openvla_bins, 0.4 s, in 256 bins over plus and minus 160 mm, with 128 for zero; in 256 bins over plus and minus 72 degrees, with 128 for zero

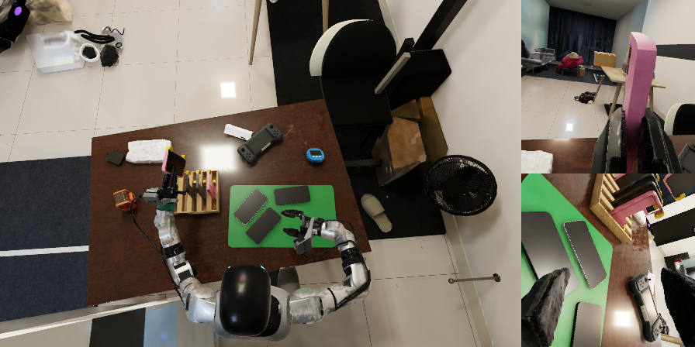R 89 171 996, -90 -11 43, -13 -86 -49, 74. L -302 -11 955, 13 -99 3, 98 12 -14, 10. Camera 1151, -1 -35 -94

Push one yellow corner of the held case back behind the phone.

125 120 120 120 119 129 246 151 135 125 114 144 147 0
